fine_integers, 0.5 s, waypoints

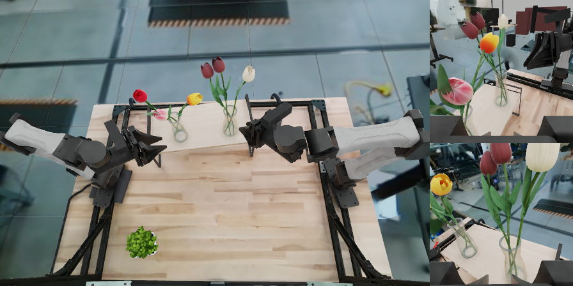R 92 -83 317, 72 66 -21, 64 -75 -17, 30. L 33 179 330, 53 -83 -16, -84 -54 -1, 30. Camera -302 -28 1035, 43 5 -90, 1 -100 -5
9231,-8265,31703,-20031,-5852,-15143,2986,3272,17892,33049,17585,-9705,15080,2998

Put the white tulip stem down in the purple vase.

1740,-5764,32956,-21156,-7201,-15911,2990,3242,17851,33093,17593,-9712,15023,2996
